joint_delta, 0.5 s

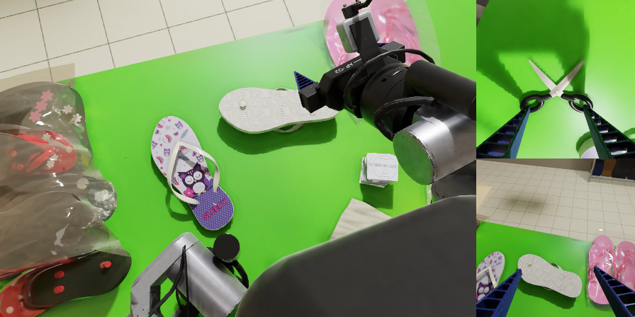R joints -10 -8 -6 -139 -14 87 -93, 434 -218 281, 80 12 -59, 16 -99 1, 103. L joints -19 25 -55 -110 20 92 -100, 192 66 15, 0 0 -100, 81 59 0, 75. Camera 143 38 926, 27 -10 -96, -34 -94 0

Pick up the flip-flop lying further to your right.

L500502516429506572397496
